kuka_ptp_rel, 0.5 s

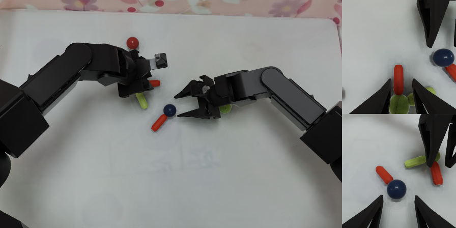R joints -38 24 56 -70 -28 57 13, 400 4 35, -6 84 -54, 100 8 1, 47. L joints 58 -30 -81 68 50 -44 -35, 467 83 43, 4 -53 -85, -100 -8 1, 32. Camera 201 100 790, 23 -9 -97, -8 -99 7

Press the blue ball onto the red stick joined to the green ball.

R: PTP_REL {A1 0.33, A2 -1.64, A3 0.44, A4 1.17, A5 1.43, A6 -0.89, A7 -0.67}
R: GRIP(47.5)
L: PTP_REL {A1 -0.67, A2 1.73, A3 -0.50, A4 -2.24, A5 -1.62, A6 0.29, A7 1.65}
L: GRIP(32.1)
